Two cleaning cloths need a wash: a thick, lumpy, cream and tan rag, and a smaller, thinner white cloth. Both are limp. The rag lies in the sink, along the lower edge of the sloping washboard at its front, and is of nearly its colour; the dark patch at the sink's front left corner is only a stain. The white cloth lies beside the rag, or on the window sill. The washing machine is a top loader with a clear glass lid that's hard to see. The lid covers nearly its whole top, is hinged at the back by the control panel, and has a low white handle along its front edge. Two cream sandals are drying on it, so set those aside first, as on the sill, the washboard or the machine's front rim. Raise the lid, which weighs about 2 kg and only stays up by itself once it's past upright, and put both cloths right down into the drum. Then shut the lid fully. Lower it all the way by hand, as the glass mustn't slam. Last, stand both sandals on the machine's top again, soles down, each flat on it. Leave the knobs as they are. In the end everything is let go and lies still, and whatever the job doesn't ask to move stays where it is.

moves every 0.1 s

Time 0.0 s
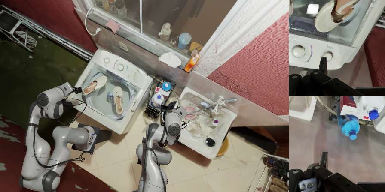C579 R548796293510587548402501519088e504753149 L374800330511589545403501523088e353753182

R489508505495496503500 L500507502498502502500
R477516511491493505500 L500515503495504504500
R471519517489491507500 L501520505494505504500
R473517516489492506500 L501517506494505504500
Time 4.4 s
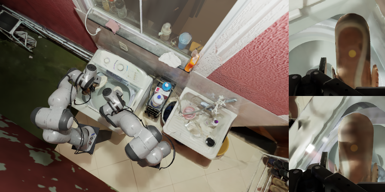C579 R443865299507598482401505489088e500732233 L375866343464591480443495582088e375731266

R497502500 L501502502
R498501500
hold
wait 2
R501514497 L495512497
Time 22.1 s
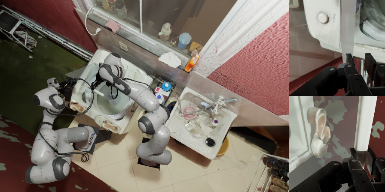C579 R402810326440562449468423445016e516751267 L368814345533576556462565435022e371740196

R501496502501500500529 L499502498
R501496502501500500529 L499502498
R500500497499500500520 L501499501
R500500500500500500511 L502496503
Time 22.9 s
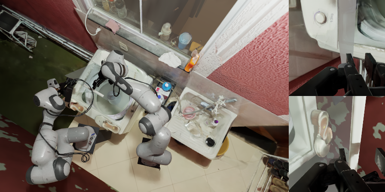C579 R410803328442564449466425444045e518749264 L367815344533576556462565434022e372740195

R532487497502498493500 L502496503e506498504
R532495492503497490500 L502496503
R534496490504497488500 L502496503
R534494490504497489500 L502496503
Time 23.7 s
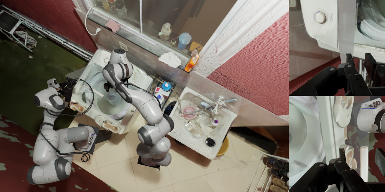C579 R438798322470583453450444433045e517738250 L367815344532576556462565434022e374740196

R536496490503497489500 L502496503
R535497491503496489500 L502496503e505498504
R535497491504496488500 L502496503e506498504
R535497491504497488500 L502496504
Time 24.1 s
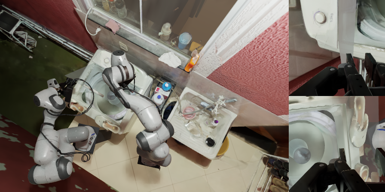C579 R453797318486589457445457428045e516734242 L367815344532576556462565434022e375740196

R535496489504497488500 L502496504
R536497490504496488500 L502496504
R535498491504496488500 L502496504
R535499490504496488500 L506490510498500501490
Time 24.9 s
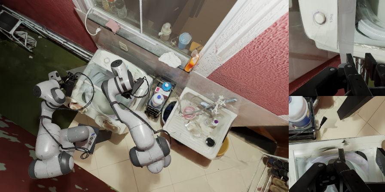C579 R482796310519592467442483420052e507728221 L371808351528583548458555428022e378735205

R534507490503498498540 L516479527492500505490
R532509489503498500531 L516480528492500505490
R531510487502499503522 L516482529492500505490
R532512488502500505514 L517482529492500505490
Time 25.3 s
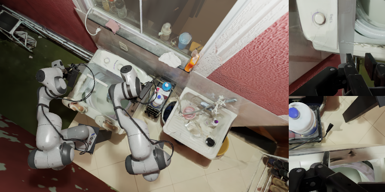C579 R495799306518594470444485419085e503728209 L377801361522590537454543422022e379730218

R531514488502500504505 L517484530492500505490
R529515488502499504500 L517485530492500505490
R528515487502499504500 L517486530492500505490
R530514488502500504500 L518488531492500505490
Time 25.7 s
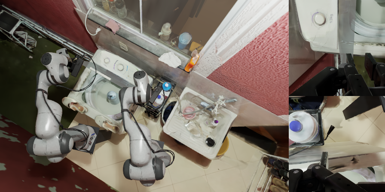C579 R508804301513595472445484418087e500728201 L383796371515596525452529418022e378727234

R529515487502500504500 L518489531492500505490
R528516488502500504500 L518491531492500505490
R529516487502499504500 L518492531492500505490
R529516488502499504500 L518494532492500505490
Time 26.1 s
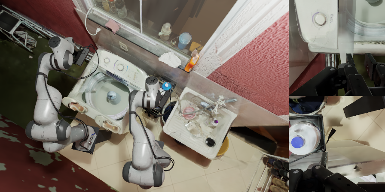C579 R520811296507596475446482418087e500729195 L390792382508599513450516415022e374728253

R529515488502500504500 L518494532492500505490
R529515488502500504500 L518496531492500505490
R529516488502499504500 L517498530492500504490
R529516488502499503500 L516499529493500504490
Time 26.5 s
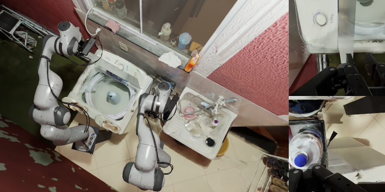C579 R532817291501597477447481417087e500730192 L396790393501600502449502414022e370734275

R529517487501499503500 L514500524494500503490
R529517487501499503500 L511501520495500503490
R529517488502500504500 L509501517496500503490
R529518488502500504500 L506502512497500502490
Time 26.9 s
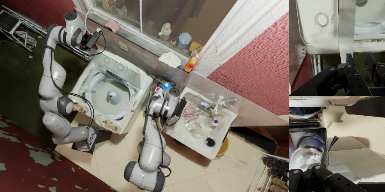C579 R544824286496598479449480417087e501730192 L400790400497600494449494414022e371743290

R528519488502499504500 L504502507
R528519489501499503500 L502502504
R528519489501500502500 L501502503500500500529
R528519489501500501500 L501501503500500500529
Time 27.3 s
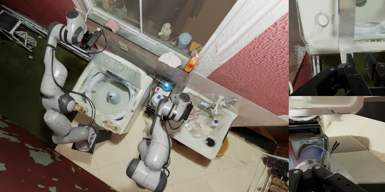C579 R555831281492598481450480416087e504729194 L401790401497600493450493414026e372745293

R528520488502499501500 L501501503500500500529
R527521488501499499500 L502492502501500501520
R527522488501499497500 L502484501501500501512
R526522489501499496500 L502481501
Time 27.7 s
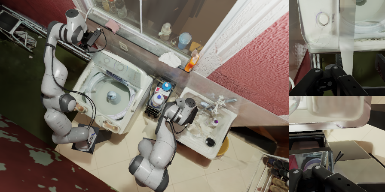C579 R566840276493598483450482415087e507728196 L401787402496600494449493414050e373747294

R527522488501500497500 L506479501500500499514
R528522488500500497500 L510475501501500499514
R527522489500499496500 L513471499501500500514
R525523490501499496500 L522482495503500499506
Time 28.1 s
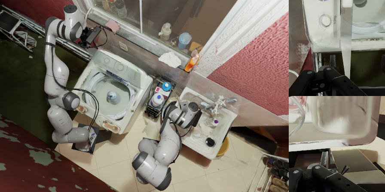C579 R577849271498599484449485415087e511727201 L405777401498600495449495414065e376750298

R525524488501499496500 L532495493505500497500
R525524488501499497500 L535501491506499497500
R525525489501499497500 L532499488505499497500
R525524489501499496500 L534499490505500497500
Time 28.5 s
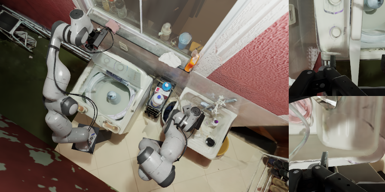C579 R587858266503599486449489414087e517726206 L419776398502600502449503414064e377743289

R525524489500500496500 L534502491505500497500
R524525489500500496500 L534500490506500497500
R524525490501499497500 L534499490506500497500
R525525489501499496500 L534500490505499497500
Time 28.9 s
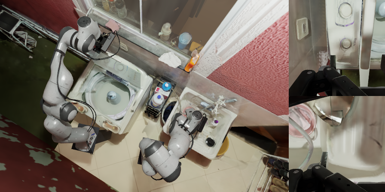C579 R597869262508599487449493414087e525727212 L432776394506599510449511414064e378738282

R524524488501500496500 L535501490505499497500
R524524489501500496500 L535500491506500497500
R524525490501499497500 L534500490506500497500
R525525489500499497500 L534499490505500496500
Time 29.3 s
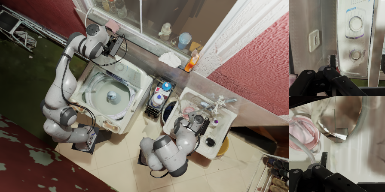C579 R607879257512599488449496414087e536729219 L447777390510598517450520416064e380735276

R525525490500500496500 L534499491505500496500
R525524491501500496500 L533499491505500497500
R524526492501499496500 L535500489506499497500
R524527494499499496500 L534499490506499497500
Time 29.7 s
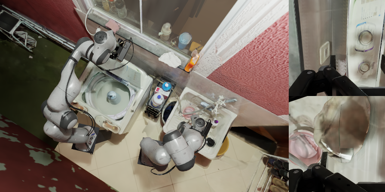C579 R617889253517598489450500414087e548735226 L461777386515596524451528417064e382734273

R524527496497499495500 L533500491506500497500
R524527500495499495500 L533499491505500497500
R524527500495499494500 L534499491505500497500
R524528501495499494500 L534499490506500497500
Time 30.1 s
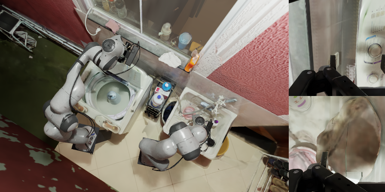C579 R626900252524595483451497413087e558743237 L474776382519593531452536420064e384734271

R524528501495499494500 L534499491506499497500
R514517501497500497500 L534500490506499497500
R505505501 L534498491505500497500
R499497499 L535499492505500497500
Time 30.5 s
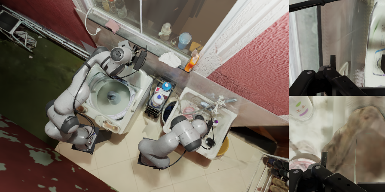C579 R631906252528594480450497413087e562750246 L488776377522590538454544423064e387734270

R499498499 L535499492505500497500
L536499491506500497500
L535498491506499496500
L534500492505499496500
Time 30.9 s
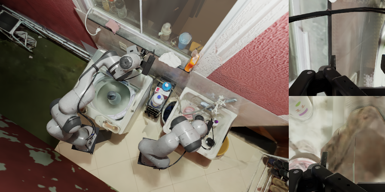C579 R631906252528594480451496413087e562750245 L502777373526586544457551426064e391736271

L534501493505500497500
L535502494506500497500
L536503494506500497500
L535506494505500497500
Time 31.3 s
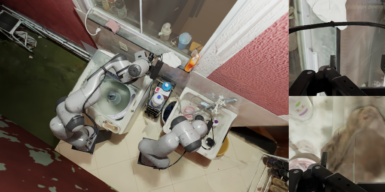C579 R631906252528594480451496413087e562750245 L516779370530581550458558430064e396738273

L534506495505499497500
L534507496505499496500
L535508495505500497500
L521504499503500498500
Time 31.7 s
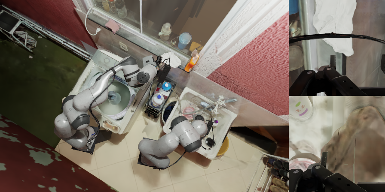C579 R631906252528594480451496413087e562750245 L529783368532577555461564434064e403743276

L518504500503500498500
L518503499503500498500
L523506496503500498500
L515503498
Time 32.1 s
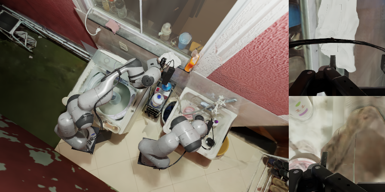C579 R631906252528594480451496413087e562750245 L536786367534575557462567436064e407746278

L509499501502499498500
L509500499
L513503496502500499500
L512502498502500499500
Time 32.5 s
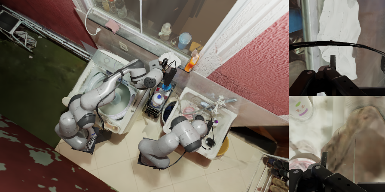C579 R631906252528594480451496413087e562750245 L539787367534573559463568437064e409748278

L508500500
L508500499502500498500
L509501499
L509501499
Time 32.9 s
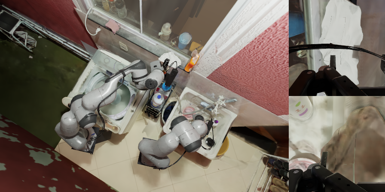C579 R631906252528594480451496413087e562750245 L542788367535572560464570438064e411749278

L506500499
L504498499
L502497499
L501498499
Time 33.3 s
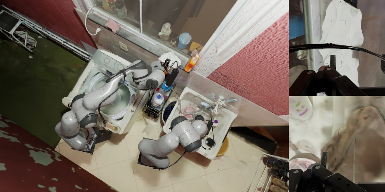C579 R631906252528594480451496413087e562750245 L543788367535571560464570438064e412750278

L501498499
L502499499
L501499499
hold
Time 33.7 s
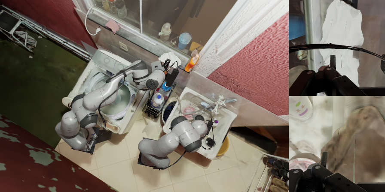C579 R631906252528594480451496413087e562751245 L543787366535571561464570438064e412750278

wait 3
R499508500
R499516501
R498521502 L503505505
R499520503 L506511510
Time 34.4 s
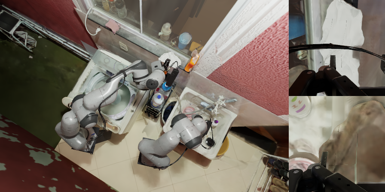C579 R630912253527594480450496413087e564756250 L543788367535571561464570438064e412751279

R500521501 L509515513
R501526500 L510515513
R502523500 L508512512
R502516501 L508512513
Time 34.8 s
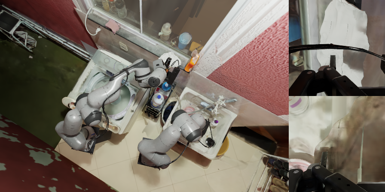C579 R630922253527594480451496413087e567765257 L546795372535571561464570438064e416756282

R502507501500501500500 L507510510
R500507500499501501500 L506507508
R500507499494500503500 L503503504
R500506499491499505500 L501502503
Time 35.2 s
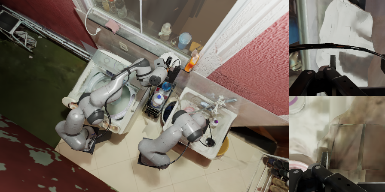C579 R630925253525593475450490414087e569766256 L548797375536571561464570438064e419759283

R500504499488500507500 L500500501500500500460
R499505497488501508500 L500497501500500500460
R499505498489501507500 L500495500500500500460
R498505500490500506500 L500495499500500501460
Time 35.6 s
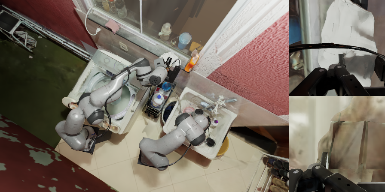C579 R629927252516590459452471417087e573766252 L548796375536571561464571439038e419760283

R498504499493499504500 L500497499500500501460
R500502499495500503500 L500498499500500500466
R500499498498500502491 L500500500500500500469
R499497497499500501491 L499500500500500500481
